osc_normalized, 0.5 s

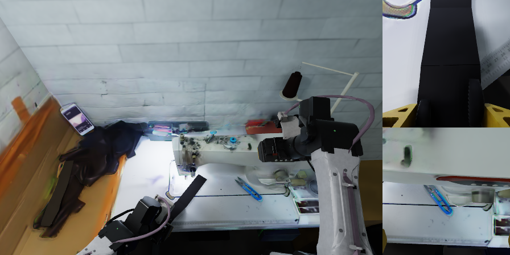R 279 -279 310, 48 2 -88, 4 -100 0, 94. L 170 109 48, 42 -34 -84, -59 -80 3, 46. Camera -85 0 821, 68 -1 -73, -3 -100 -1

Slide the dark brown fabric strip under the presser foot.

[0.000, 0.000, 0.000, 0.000, 0.000, 0.000, -1.00, -0.052, -0.271, -0.009, 0.020, 0.002, 0.393, 0.09]
